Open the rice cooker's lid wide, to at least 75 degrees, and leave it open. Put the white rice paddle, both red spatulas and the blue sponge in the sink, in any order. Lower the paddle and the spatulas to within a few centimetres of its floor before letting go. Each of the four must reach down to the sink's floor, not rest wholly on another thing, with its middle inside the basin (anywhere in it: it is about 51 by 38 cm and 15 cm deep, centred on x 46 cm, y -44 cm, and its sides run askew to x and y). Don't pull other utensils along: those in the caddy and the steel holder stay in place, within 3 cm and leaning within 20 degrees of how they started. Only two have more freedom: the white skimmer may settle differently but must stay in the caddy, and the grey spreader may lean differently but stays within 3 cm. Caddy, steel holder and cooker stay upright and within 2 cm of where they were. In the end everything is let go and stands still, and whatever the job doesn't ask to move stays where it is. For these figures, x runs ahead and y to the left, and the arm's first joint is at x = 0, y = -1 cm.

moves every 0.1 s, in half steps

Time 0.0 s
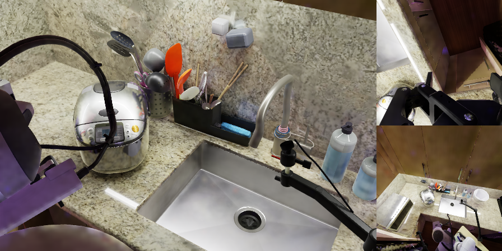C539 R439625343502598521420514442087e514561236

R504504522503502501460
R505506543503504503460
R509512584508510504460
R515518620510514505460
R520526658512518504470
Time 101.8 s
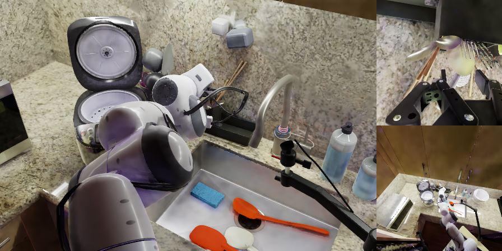C539 R514670511530550581405507531049e477612354

R501512496512502492500
R501514497514502493500
R500514500514502493500
R501514502514502493500
R501514502513502495500
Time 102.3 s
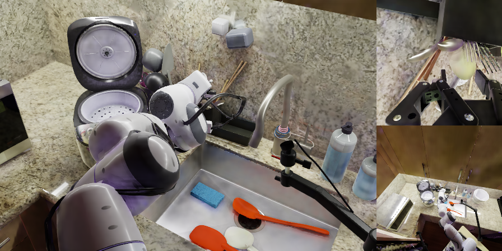C539 R515671510533542584406511532049e473618354

R501512502513502495500
R499510503510502499500
R499510503
R497510503
R497508503
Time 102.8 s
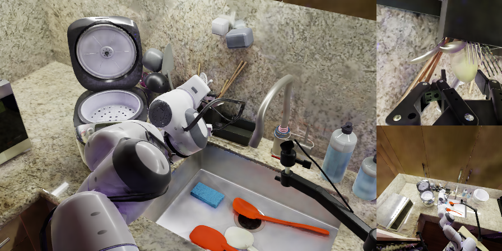C539 R515671510535537586406512533049e471622354

R497508503
R497508503
R497508503
R497508503
R497508503
R497506503
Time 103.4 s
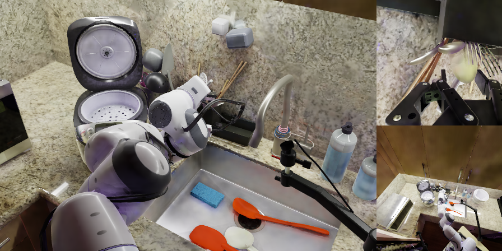C539 R515672510535537586406511533049e471622354

R497506503
R497504503
R498504501
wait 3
R497508503
R494512506
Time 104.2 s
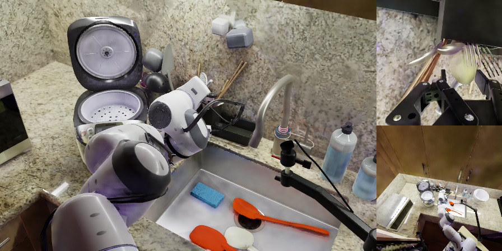C539 R515672511535537586406510533049e471623355

R495516510
R496522512
R498528513
R503532514
R504532511
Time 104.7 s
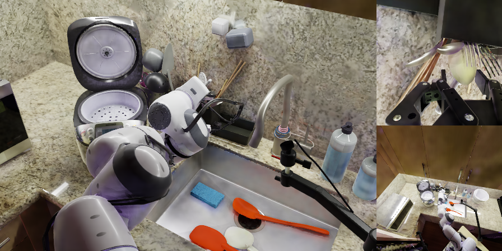C539 R514672512534535587406511533049e472626355

R505532507494502502500
R506526504494502502500
R508514504
R506508504
R506508504
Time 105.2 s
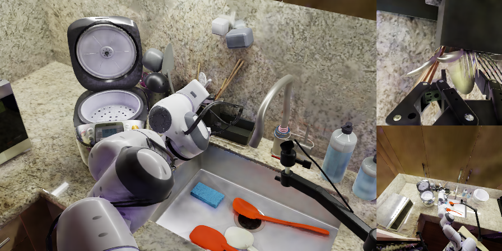C539 R514675512534535587406511532049e473628355

R506508504
R506508504
R506508504
R506508504
R505508502
R505506502
R504506501
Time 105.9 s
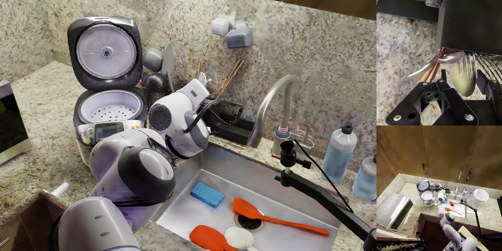C539 R514676513535537586406510533049e473628355

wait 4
R503498497
R506494494
R506494494
R506494494
R506494494
R506494494
R504494494
